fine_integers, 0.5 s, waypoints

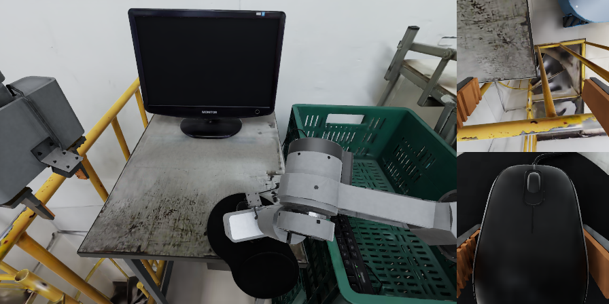R 573 -49 25, 54 11 -84, 20 -98 0, 56. L 501 250 220, 1 0 -100, -99 17 -1, 68. Base. Camera 296 0 482, 75 1 -66, 0 -100 -1
57319,-4881,2478,-29448,-2996,-8760,5643,50114,24995,22011,-20206,23986,-113,6755,0,0,0

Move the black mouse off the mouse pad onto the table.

57292,-4843,4110,-29448,-2996,-8760,5111,50099,25010,22027,-20199,23992,-100,6746,1,1,2
